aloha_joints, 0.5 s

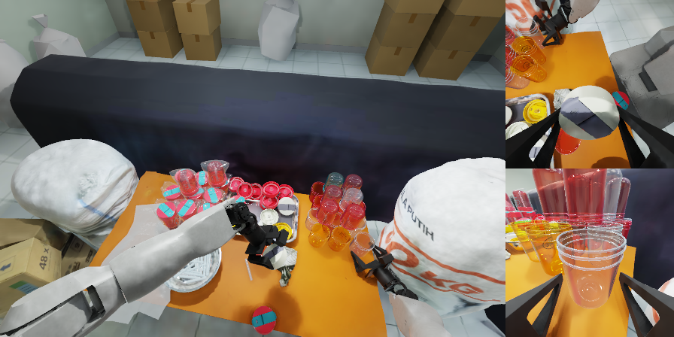R joints -2 -19 1 37 -23 43 41, 524 -385 41, 92 39 -10, 39 -92 1, 89. L joints 34 36 -66 -89 3 14 66, 434 -5 218, -30 -57 -77, -92 37 8, 81. Torso joints -519. Base. Camera 158 60 965, 66 1 -75, 0 -100 0
[0.586, 0.623, -1.147, -1.552, 0.048, 0.239, 1.148, 0.90, -0.040, -0.335, 0.009, 0.651, -0.399, 0.751, 0.712, 0.99, -0.519, 0.000, 0.000, 0.000]

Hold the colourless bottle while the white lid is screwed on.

[0.586, 0.623, -1.147, -1.552, 0.048, 0.239, 1.148, 0.44, -0.049, -0.332, 0.010, 0.645, -0.399, 0.751, 0.712, 0.97, -0.519, 0.000, 0.000, 0.000]
